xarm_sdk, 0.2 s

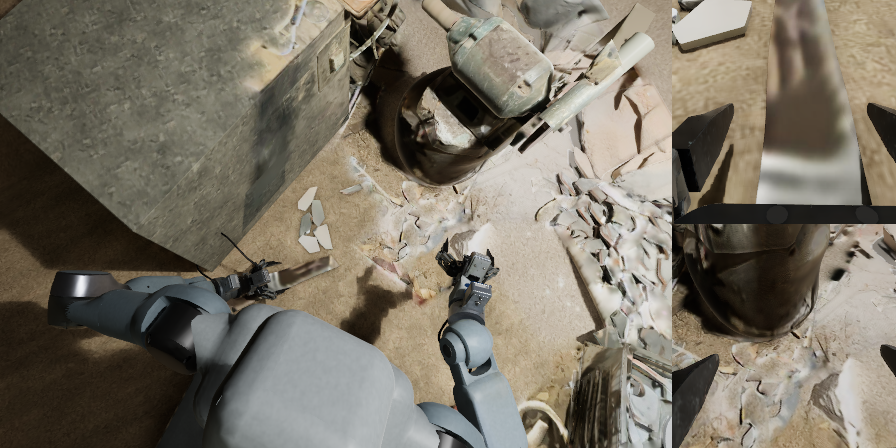R 420 -213 373, 81 12 -57, 15 -99 0, 101. L 167 215 33, 54 -57 -63, -71 -70 3, 84. Camera 115 6 1428, 20 9 -98, 42 -91 0
right.set_servo_cartesian([419.6, -213.5, 372.8, -179.9, -55.1, 8.4])
right.set_gripper_position(850)
left.set_servo_cartesian([167.3, 214.9, 32.6, 177.6, -51.2, -43.5])
left.set_gripper_position(704)

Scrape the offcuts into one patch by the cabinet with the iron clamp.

left.set_servo_cartesian([153.9, 222.7, 29.9, 178.6, -49.6, -44.8])
left.set_gripper_position(729)
